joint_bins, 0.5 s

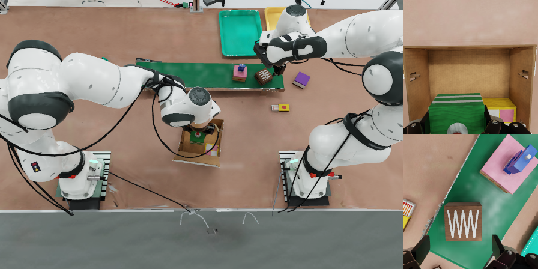R joints -10 1 30 -140 -3 142 -97, 449 -359 153, 0 0 -100, 87 49 0, 87. L joints -61 18 -15 -125 6 142 -71, 132 -13 106, 0 1 -100, -15 -99 -1, 67. Camera -224 -12 1124, 33 -2 -95, -1 -100 1

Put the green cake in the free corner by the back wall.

128 128 128 128 128 128 128 249 128 135 128 129 132 134 126 150
